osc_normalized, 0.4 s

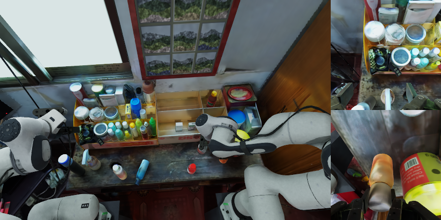R 261 -365 150, -17 -51 -84, 96 -28 -2, 38. L 343 442 387, 45 -1 -89, 1 -100 1, 88. Camera -93 -8 1179, 55 -2 -83, -7 -100 -2

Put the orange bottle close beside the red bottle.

[0.067, 0.284, 0.125, 0.002, 0.001, 0.009, 1.00, 0.000, 0.000, 0.000, 0.000, 0.000, 0.000, -1.00]
